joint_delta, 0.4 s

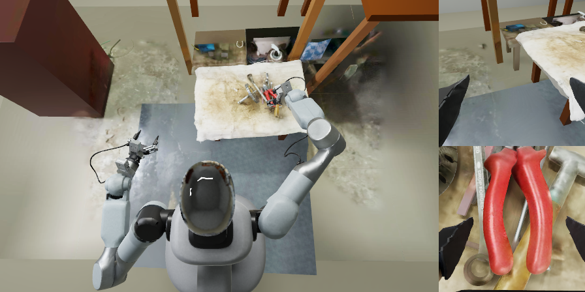R joints 47 54 -120 61 114 -21 -13, 715 -348 36, 50 15 -85, 38 -92 6, 88. L joints 103 -55 -71 -134 -47 27 17, 418 327 216, 92 -27 -28, -28 -96 -2, 92. Camera -17 -34 1269, 33 1 -94, 1 -100 -1

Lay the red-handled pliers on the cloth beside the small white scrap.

R495502501497500502500501
